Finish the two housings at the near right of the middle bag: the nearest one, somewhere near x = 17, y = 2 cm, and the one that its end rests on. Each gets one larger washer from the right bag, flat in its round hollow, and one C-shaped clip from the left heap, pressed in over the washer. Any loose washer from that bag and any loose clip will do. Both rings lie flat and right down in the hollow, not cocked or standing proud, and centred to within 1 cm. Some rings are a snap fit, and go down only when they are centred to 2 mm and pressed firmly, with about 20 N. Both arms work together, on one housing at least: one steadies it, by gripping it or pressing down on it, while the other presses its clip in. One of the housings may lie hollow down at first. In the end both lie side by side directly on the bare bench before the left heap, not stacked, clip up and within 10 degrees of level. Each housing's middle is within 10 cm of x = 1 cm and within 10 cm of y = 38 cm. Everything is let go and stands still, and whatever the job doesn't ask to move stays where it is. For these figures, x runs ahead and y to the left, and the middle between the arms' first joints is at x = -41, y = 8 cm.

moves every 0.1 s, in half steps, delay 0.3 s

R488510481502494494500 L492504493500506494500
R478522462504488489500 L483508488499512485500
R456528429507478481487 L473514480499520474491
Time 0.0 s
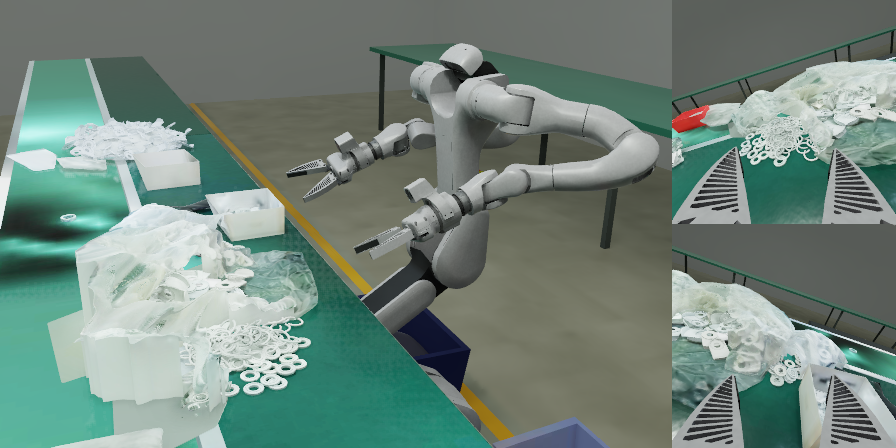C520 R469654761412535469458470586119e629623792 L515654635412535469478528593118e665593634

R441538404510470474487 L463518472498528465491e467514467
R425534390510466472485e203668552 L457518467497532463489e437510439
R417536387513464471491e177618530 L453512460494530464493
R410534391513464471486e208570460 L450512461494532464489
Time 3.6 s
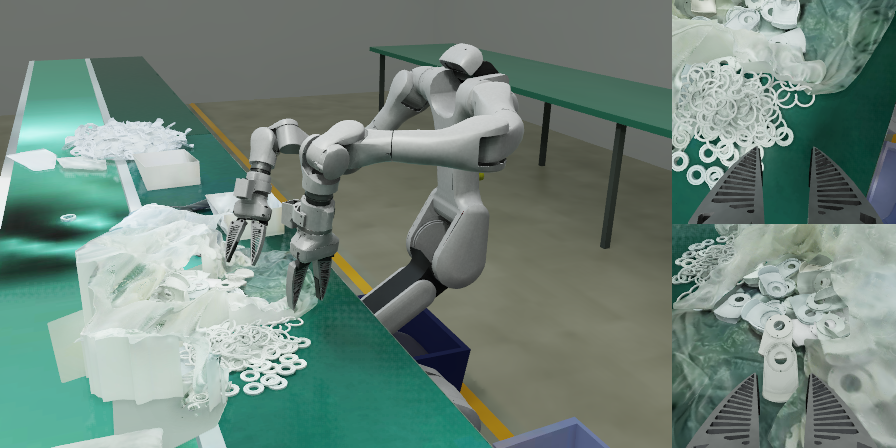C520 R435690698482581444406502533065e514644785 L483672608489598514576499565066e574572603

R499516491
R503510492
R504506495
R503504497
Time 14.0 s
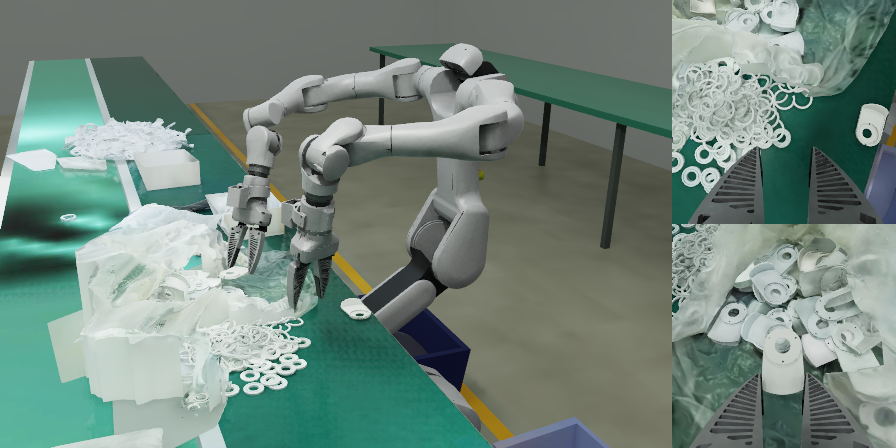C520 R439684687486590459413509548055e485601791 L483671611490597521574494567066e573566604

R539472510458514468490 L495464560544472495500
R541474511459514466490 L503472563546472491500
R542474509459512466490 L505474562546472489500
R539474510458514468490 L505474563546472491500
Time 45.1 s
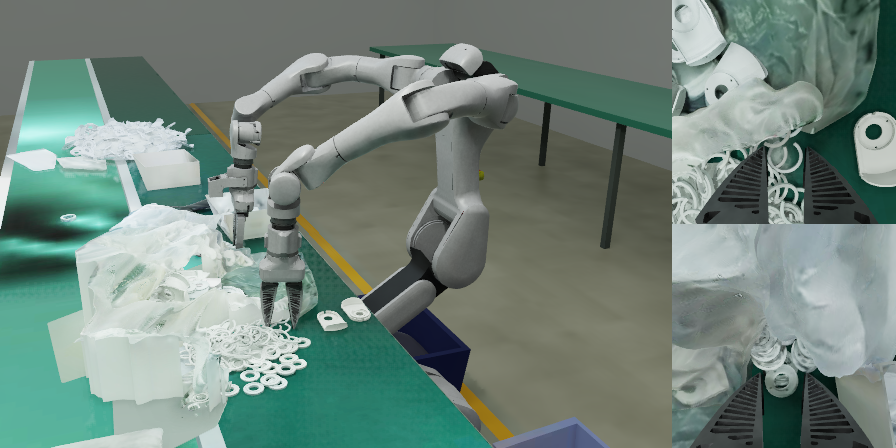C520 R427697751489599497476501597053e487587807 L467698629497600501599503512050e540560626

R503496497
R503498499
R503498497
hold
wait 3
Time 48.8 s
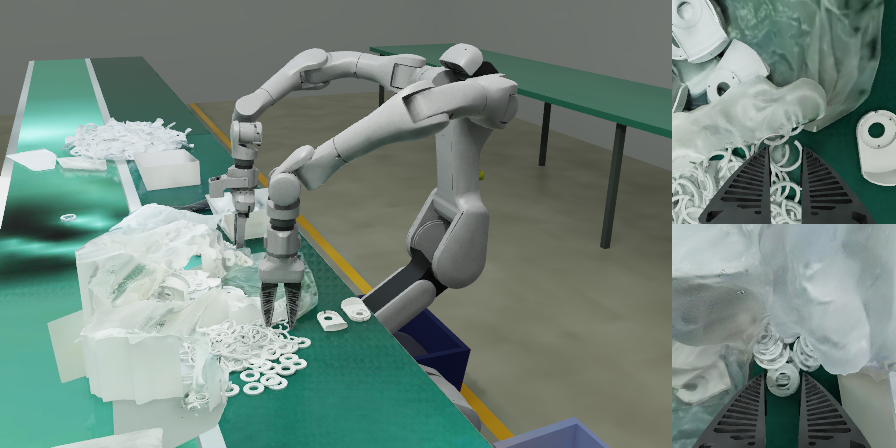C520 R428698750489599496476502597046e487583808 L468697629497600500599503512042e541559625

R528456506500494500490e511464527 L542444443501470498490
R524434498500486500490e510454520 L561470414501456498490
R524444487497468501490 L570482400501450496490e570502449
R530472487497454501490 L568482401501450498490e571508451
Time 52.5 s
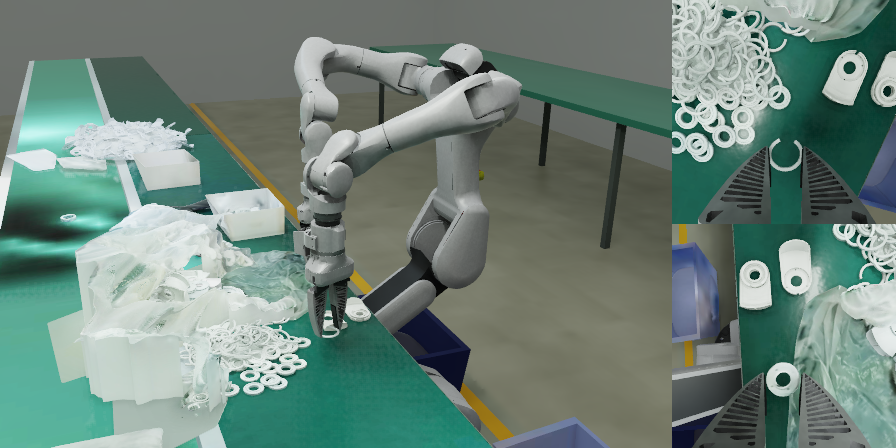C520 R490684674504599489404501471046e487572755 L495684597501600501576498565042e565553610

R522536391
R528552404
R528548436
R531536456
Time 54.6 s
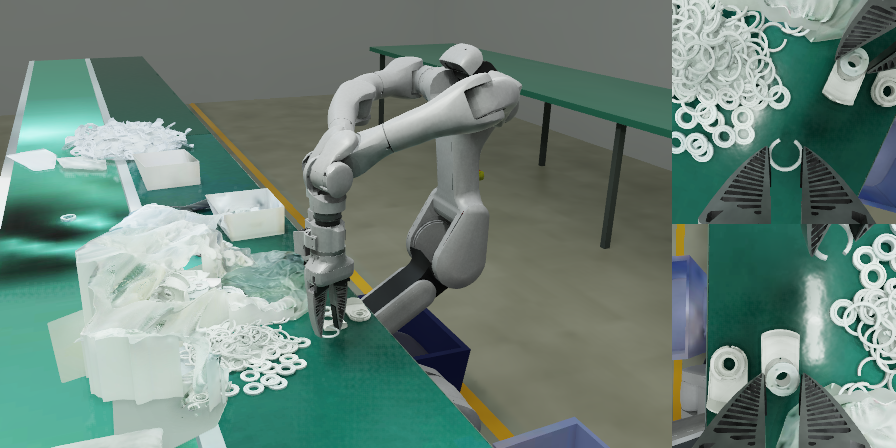C520 R493693639503599489406499466046e513595723 L495684597501600501576498565042e565553610

R508514503
R505510498
R506508496
R505508498
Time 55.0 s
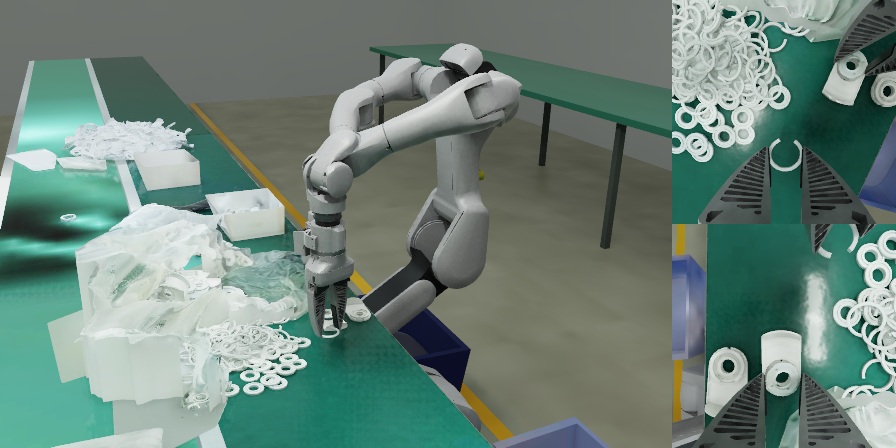C520 R494695640504599490406500466046e516600723 L495684597501600501576498565042e565553610

R505508498
R505506498
R505502498
R505500498501500498514
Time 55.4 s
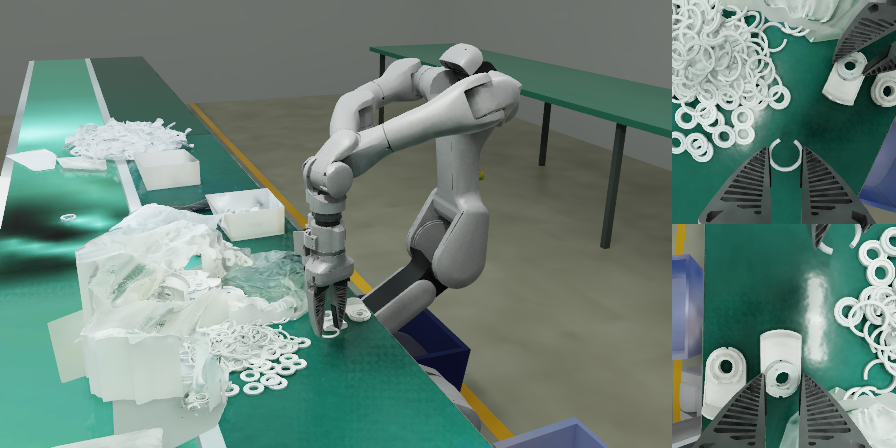C520 R493697640504599490406500466046e516601723 L495684597501600501576498565042e565553610

R505498498501500498512
R504500499501502498509
hold
R501480503
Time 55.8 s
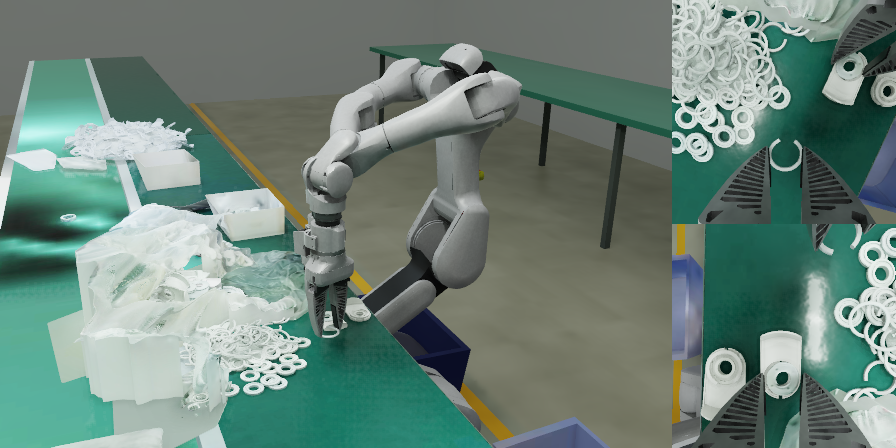C520 R494697640505599490406501466055e517602722 L495684597501600502576498565042e565553610

R500460506
R485442537494500498500
R474436567487500495500
R452454604481502495500e363518661
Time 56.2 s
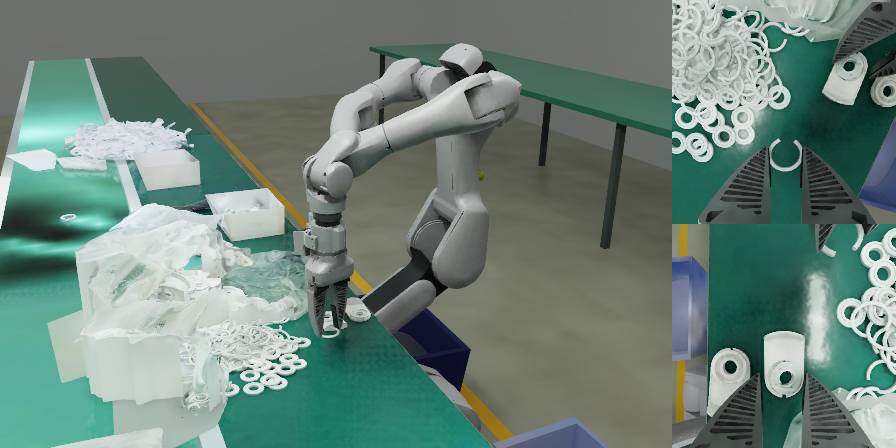C520 R495693640505599490406502466055e512602727 L495684597501600502576498565042e565553610

R444472626477502494500e386538693
R446488638476504491500e417546706 L500498523499508502490
R449496637477504492500 L501498545499516502490
R457496614479504493500 L502496577499526502490
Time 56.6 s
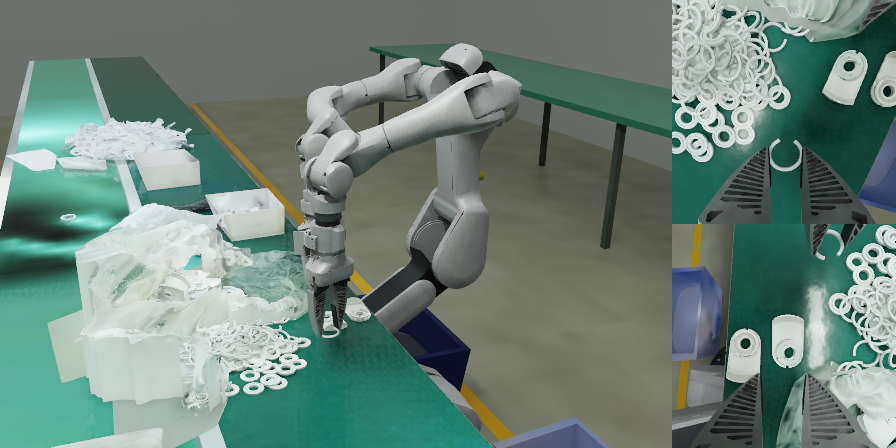C520 R491683655510597478407501464055e495602748 L495684597501600502576498565042e565553610

R463494595481504493500 L501496603499536502490
R474496567487502495500 L500500617497540501490
R481498546492502497500 L498504618497540501490
R488496521 L493522602497524501490
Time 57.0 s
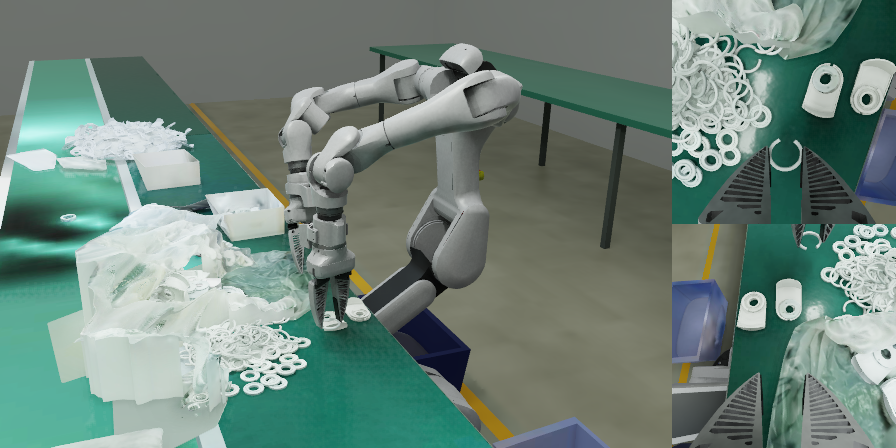C520 R483682677515592463406501465055e487608781 L496684613501600502586498551042e565551610

R495498507 L494542583499508502490e459532508
R499496497e495486507 L502542558e469536504
R497496497e495484507 L510536538
R486492497 L502518518
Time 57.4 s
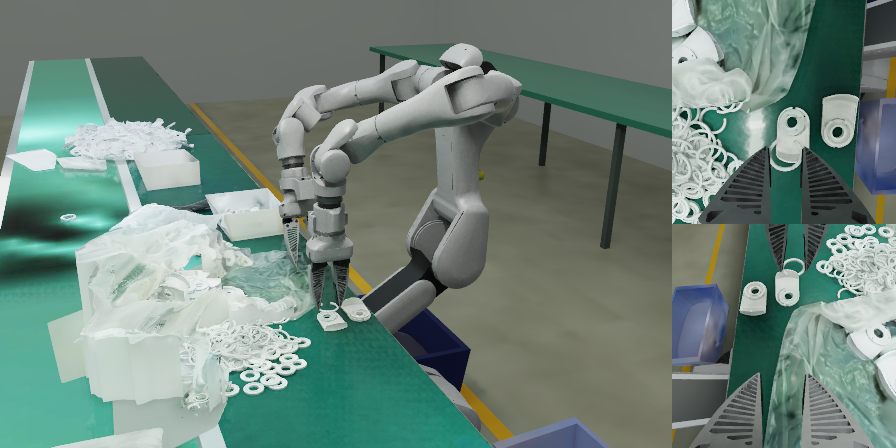C520 R481682683516591461406502466055e488608793 L494688634499600501594500535042e560551613

R490496498 L500506506
R496498499
L496496501
L496496501
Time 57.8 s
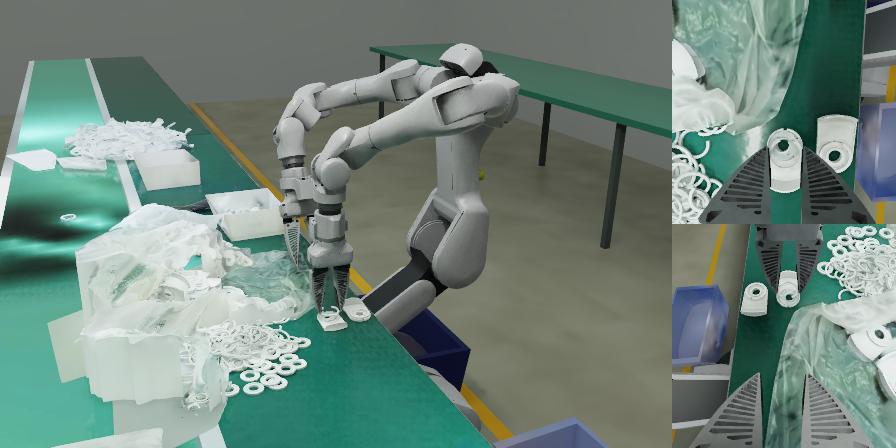C520 R481682683516590460406502466055e487607793 L496693639501600501594499535042e557555613

hold
hold
hold
L499506504
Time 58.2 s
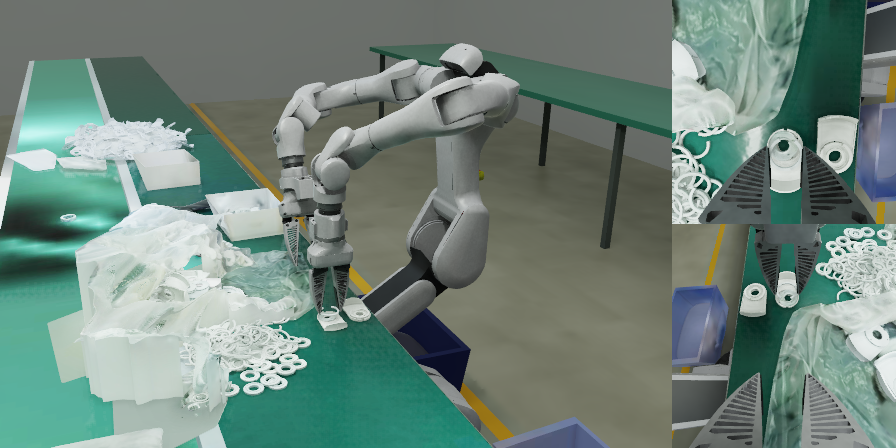C520 R481681683516590460406501466055e487607793 L495692639501600501594499535042e557555613

L497512509
L500514506
L500512500
L501510498
L500510500
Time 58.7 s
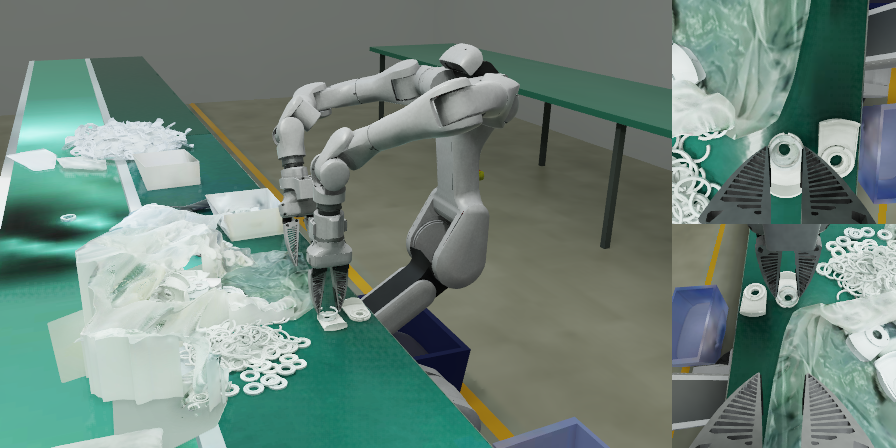C520 R481681683516590460406501466055e487607793 L495694640500600501594499535042e556556614

L500510500
L500510500
L500508500
L498508499
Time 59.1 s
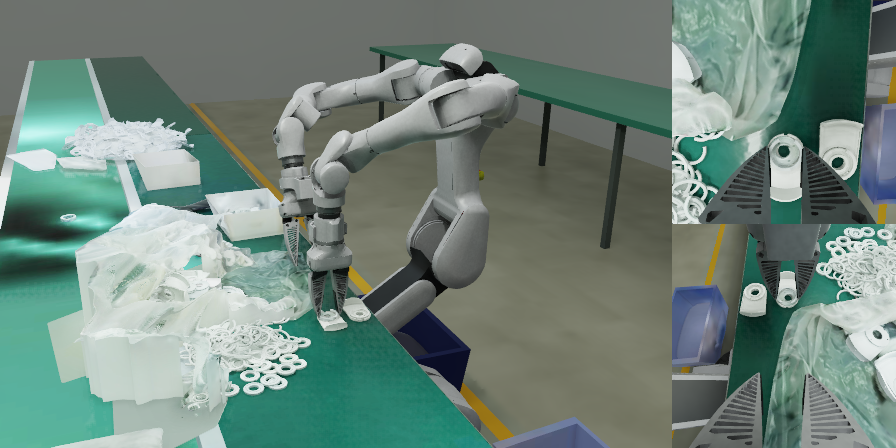C520 R481681683516590460406501466055e487607793 L495696640500600501594499535042e555557614

L498506499
hold
L498502499498502499514
L498500499498502499513
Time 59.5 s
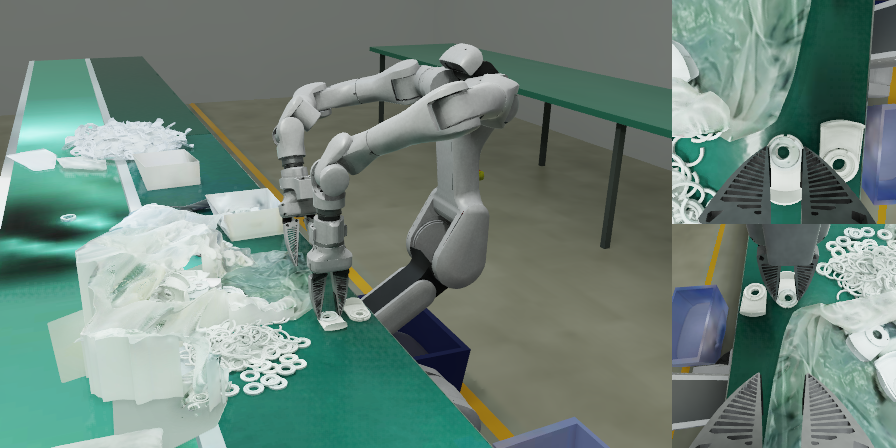C520 R481681683516590460406501466055e487607793 L495696640501600501594499535042e555557614

L500500500500500500509
hold
L502482494
L502462494
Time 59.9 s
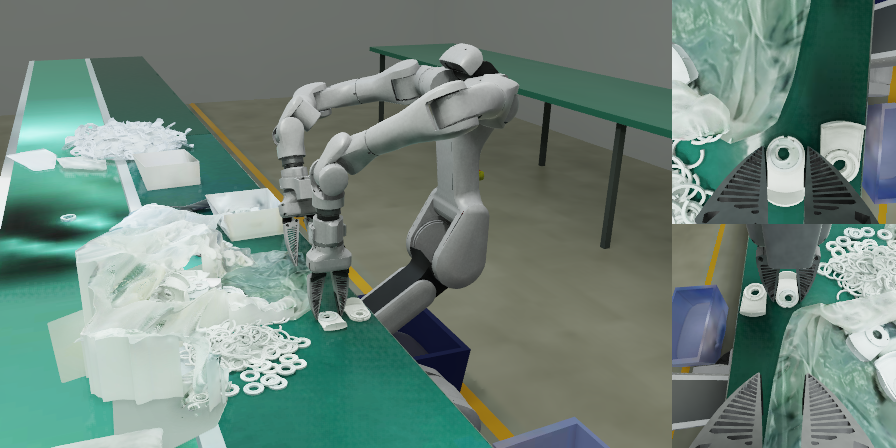C520 R481681683516590460406501466055e487607793 L495696640501600501594499534052e554557614

L518442473
L536432453
L537442445
L537458443
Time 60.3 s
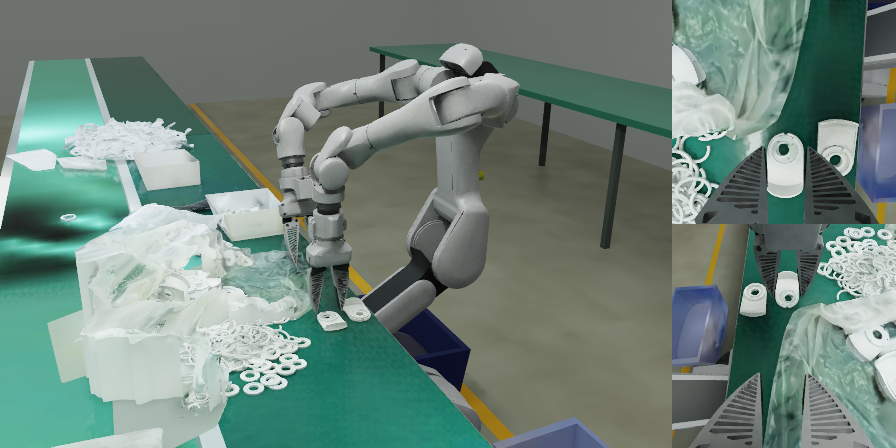C520 R481681683516590460406501466055e487607793 L496691640501600501594498535052e557555613

L530472458e562502476
L516480474e544506484
L509492488
L505498493
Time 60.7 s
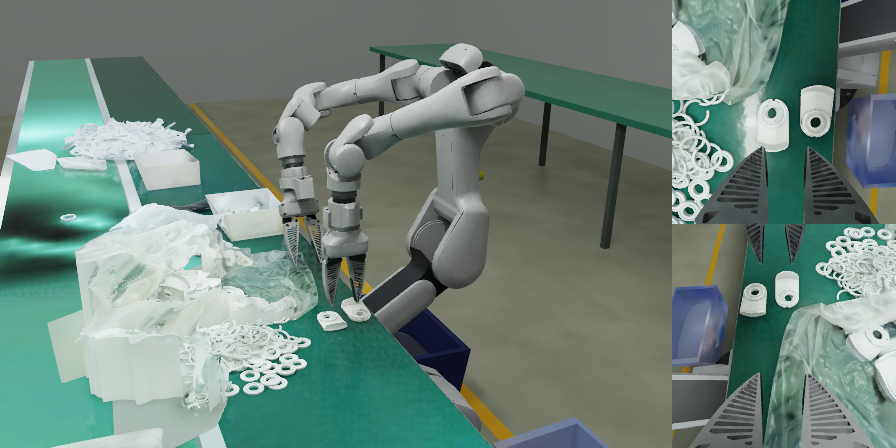C520 R481681683516590460406501466055e487607793 L505681628501600501594499535052e571550609

L501502496
L501502496
L501502496
L501502496
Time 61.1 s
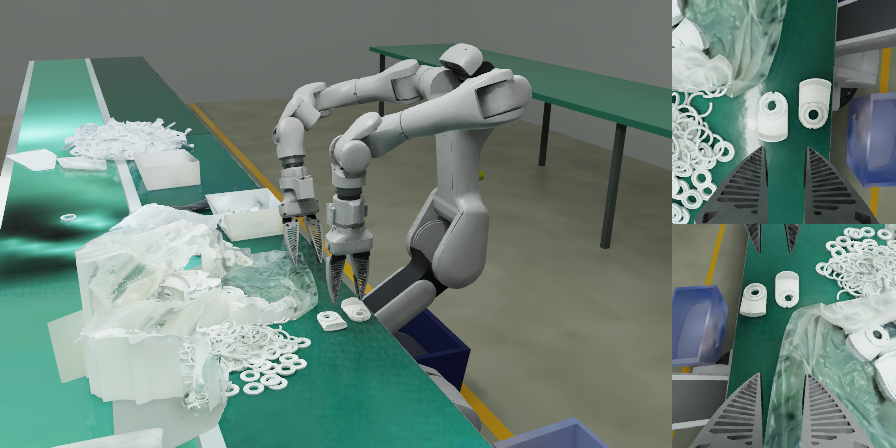C520 R481681683516590460406501466055e487607793 L506680627501600501594499535052e575550607

L503502497
hold
hold
hold
hold
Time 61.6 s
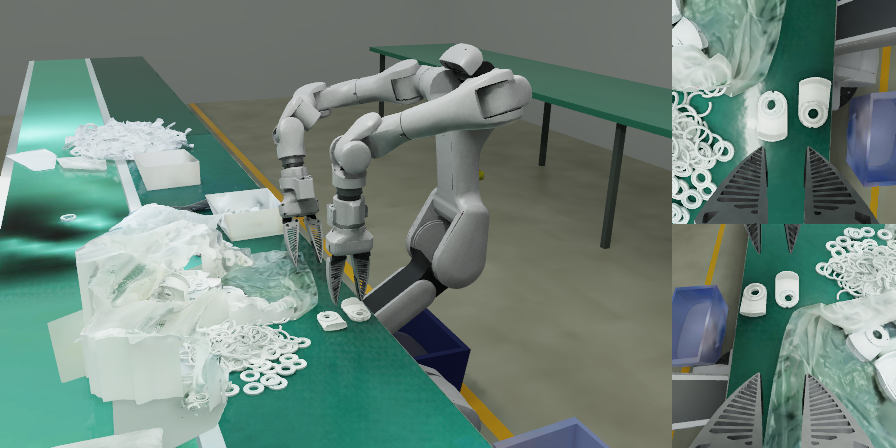C520 R481681683516590460406501466055e487607793 L506680627501600501594499535052e575550607

hold
hold
hold
hold
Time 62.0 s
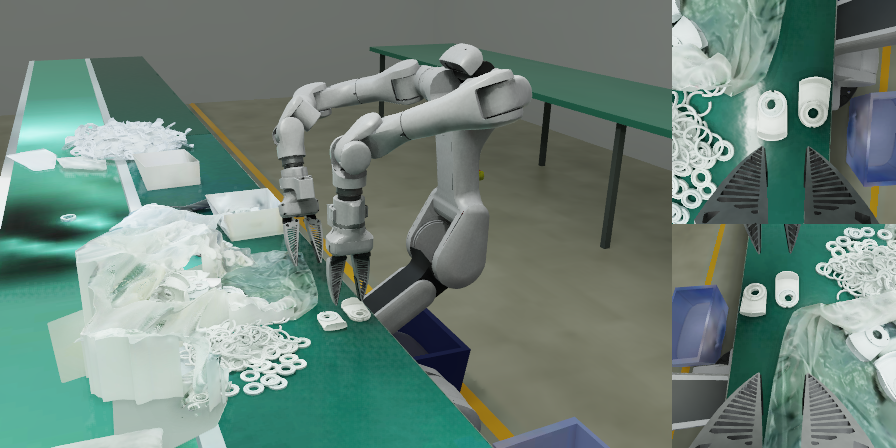C520 R481681683516590460406501466055e487607793 L506680627501600501594499535052e575550607

hold
hold
hold
hold
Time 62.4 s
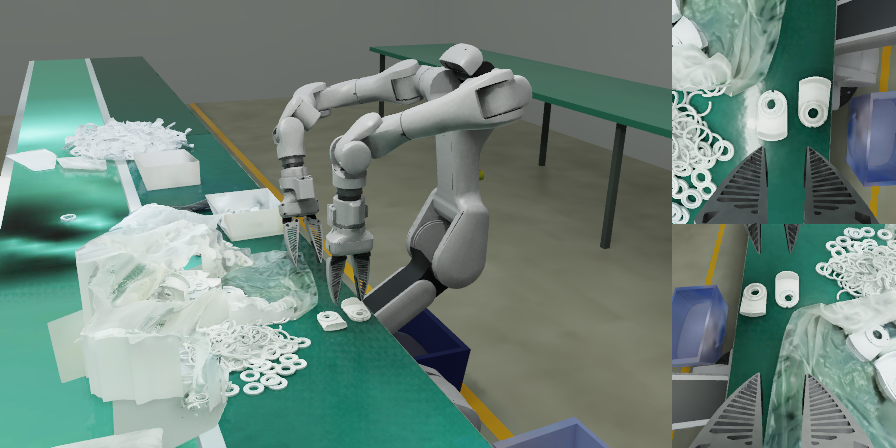C520 R481681683516590460406501466055e487607793 L506680627501600501594499535052e575550607

hold
hold
hold
hold
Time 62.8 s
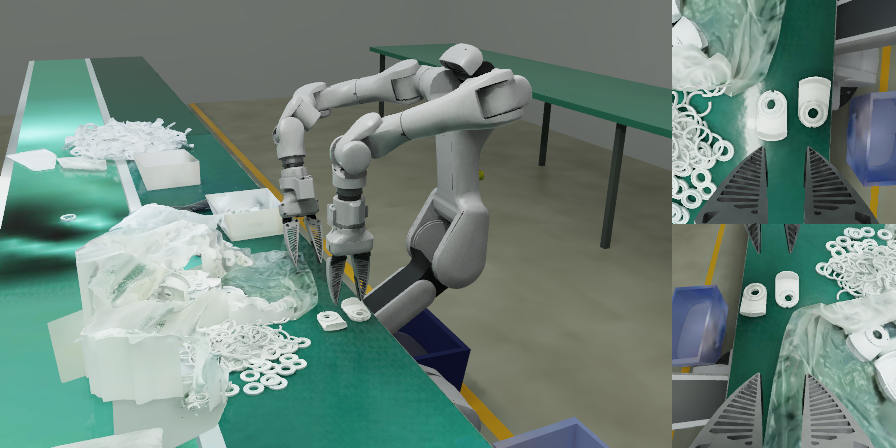C520 R481681683516590460406501466055e487607793 L506680627501600501594499535052e575550607

done
